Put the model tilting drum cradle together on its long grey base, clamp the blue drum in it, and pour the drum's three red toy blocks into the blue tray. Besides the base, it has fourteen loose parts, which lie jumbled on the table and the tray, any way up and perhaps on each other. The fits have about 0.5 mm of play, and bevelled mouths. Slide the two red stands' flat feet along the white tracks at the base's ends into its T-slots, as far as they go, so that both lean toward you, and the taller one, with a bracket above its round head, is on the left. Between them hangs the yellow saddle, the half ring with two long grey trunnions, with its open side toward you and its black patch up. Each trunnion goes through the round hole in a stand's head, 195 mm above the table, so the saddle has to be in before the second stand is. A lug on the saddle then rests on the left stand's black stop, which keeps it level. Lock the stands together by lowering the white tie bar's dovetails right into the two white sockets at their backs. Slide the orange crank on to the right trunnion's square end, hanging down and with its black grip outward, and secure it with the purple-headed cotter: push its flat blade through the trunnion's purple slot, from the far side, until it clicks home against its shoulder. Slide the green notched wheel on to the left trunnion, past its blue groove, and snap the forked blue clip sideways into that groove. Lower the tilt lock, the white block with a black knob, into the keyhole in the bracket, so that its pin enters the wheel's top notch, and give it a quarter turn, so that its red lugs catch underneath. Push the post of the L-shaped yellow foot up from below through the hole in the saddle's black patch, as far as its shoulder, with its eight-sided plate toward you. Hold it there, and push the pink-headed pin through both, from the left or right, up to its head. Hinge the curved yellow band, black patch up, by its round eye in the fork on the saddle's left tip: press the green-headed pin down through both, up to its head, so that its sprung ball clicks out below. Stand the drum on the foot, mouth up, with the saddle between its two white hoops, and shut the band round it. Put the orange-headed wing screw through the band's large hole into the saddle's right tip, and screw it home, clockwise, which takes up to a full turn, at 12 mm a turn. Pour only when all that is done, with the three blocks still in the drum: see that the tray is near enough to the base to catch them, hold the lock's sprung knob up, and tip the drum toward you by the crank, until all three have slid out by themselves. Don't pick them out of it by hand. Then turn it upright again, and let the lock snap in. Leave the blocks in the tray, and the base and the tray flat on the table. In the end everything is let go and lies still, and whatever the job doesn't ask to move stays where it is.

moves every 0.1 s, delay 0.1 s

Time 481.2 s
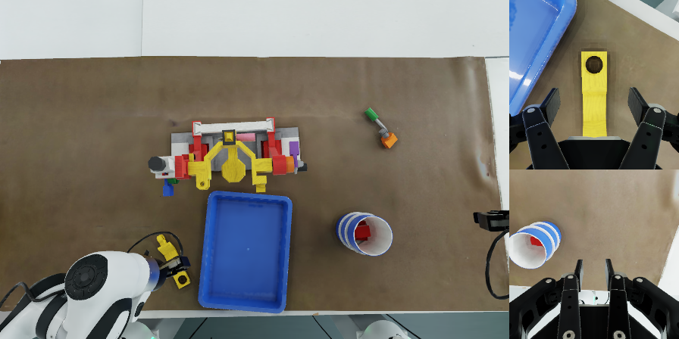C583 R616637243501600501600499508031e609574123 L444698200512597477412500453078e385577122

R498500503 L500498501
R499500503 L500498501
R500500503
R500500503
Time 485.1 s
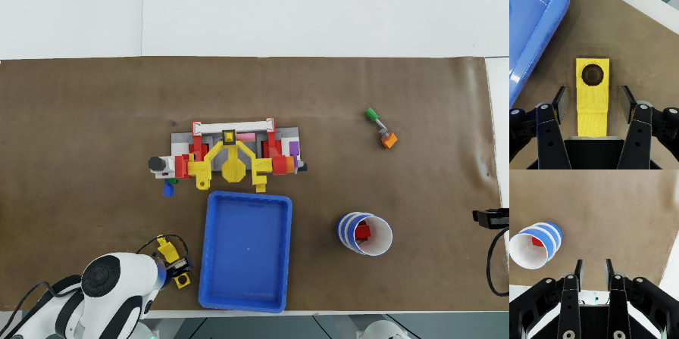C583 R616637244500600501600500509031e608574125 L445708197512596477412500452062e389576127

L501502500
hold
hold
L500498501
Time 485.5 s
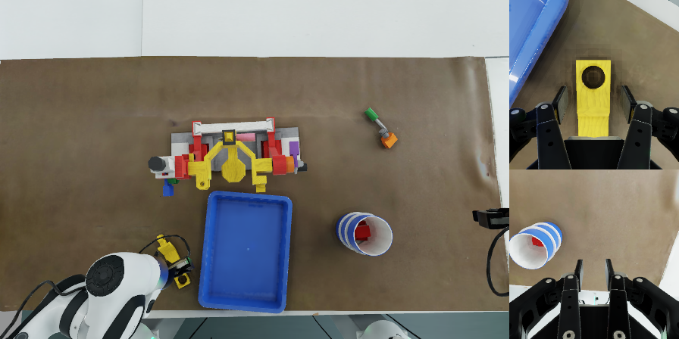C583 R616637244500600501600500509031e608574125 L445710197512597477412499452062e389576128

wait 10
L499499499500500500460
L499499499500500500460
L499499499500500500460
L499499499500500500460
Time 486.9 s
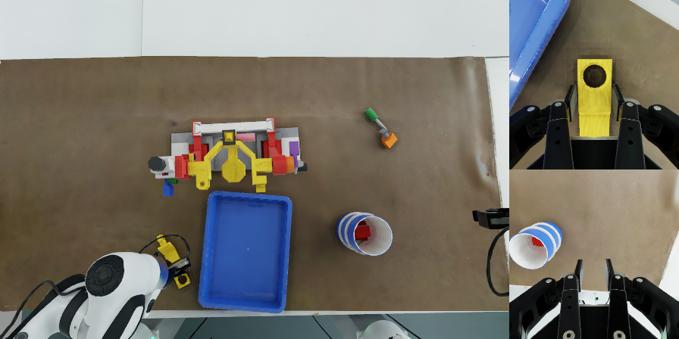C583 R616637244500600501600500509031e608574125 L445709197512597477412500452040e389576128

L499499499500500500464
L499499499500500500464
L499499499500500500464
hold
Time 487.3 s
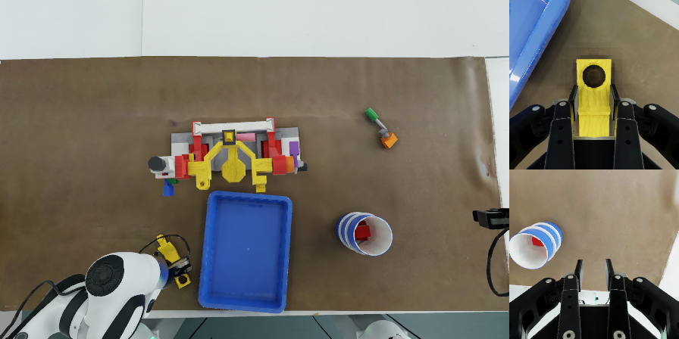C583 R616637244500600501600500509031e608574124 L445709197512597477412500452036e389576128

hold
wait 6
L500495500
L500490500
L500482500
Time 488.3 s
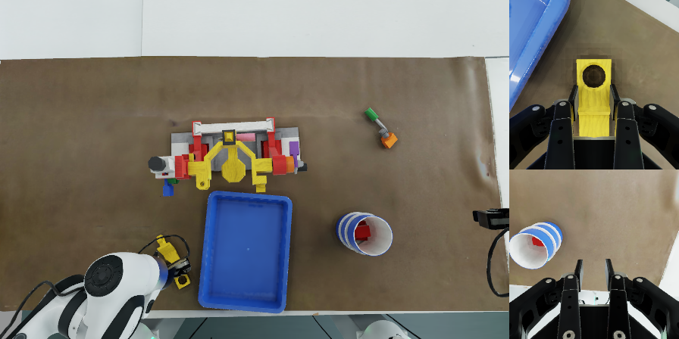C583 R616637244500600501600500509031e608574124 L445709197512596476412500452036e389576127

L499477501
L498466501
L496458500501500502490
L492457499499503507490
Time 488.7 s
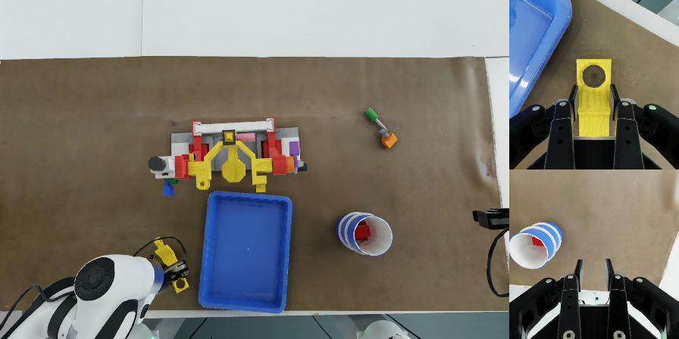C583 R616637244500600501600500509031e609574124 L445702196514596475412501453036e386577123

L490458498498506512490
L488469501496510519490
L489480506495513524490
L489486514493517531490
